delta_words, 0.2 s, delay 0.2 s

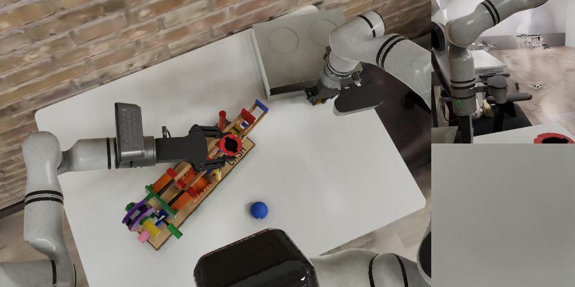R 260 968 391, 2 100 1, -98 3 -21, 17. L 20 763 210, 96 24 12, 12 2 -99, 39. Camera 990, 0 96 27, 100 0 0

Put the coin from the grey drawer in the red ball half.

R left 8 away 15 tipaway 0 close 17 L right 0 close 39
